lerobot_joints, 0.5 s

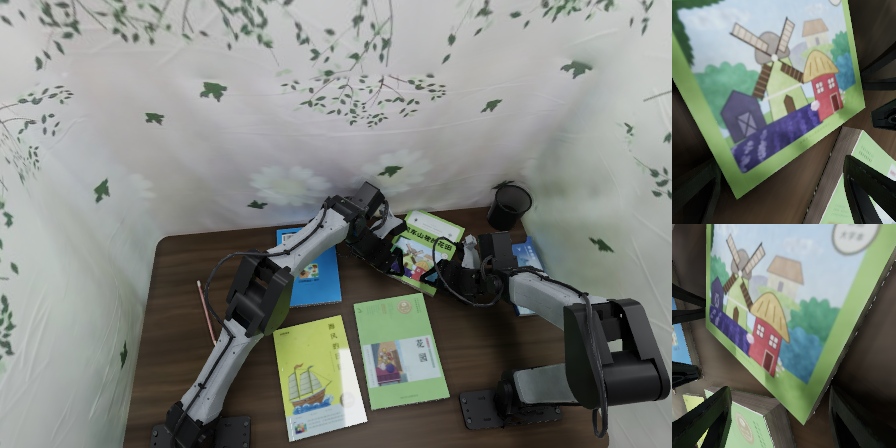R joints 1 82 31 -12 -35 29, 277 -219 34, 36 58 -74, -21 -72 -66, 65. L joints -43 146 128 -57 34 2, 336 -118 36, -22 -55 -80, -70 -49 53, 84. Camera -87 30 919, 53 -3 -85, -9 -100 -2
{"right_j1.pos": 1.0, "right_j2.pos": 82.2, "right_j3.pos": 31.1, "right_j4.pos": -12.5, "right_j5.pos": -34.5, "right_j6.pos": 29.4, "right_grip.pos": 66, "left_j1.pos": -42.7, "left_j2.pos": 146.1, "left_j3.pos": 127.7, "left_j4.pos": -56.9, "left_j5.pos": 34.0, "left_j6.pos": 2.2, "left_grip.pos": 85}

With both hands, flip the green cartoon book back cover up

{"right_j1.pos": 1.9, "right_j2.pos": 82.4, "right_j3.pos": 32.3, "right_j4.pos": -12.7, "right_j5.pos": -32.2, "right_j6.pos": 29.8, "right_grip.pos": 67, "left_j1.pos": -41.6, "left_j2.pos": 147.1, "left_j3.pos": 128.9, "left_j4.pos": -56.7, "left_j5.pos": 34.2, "left_j6.pos": 3.8, "left_grip.pos": 85}
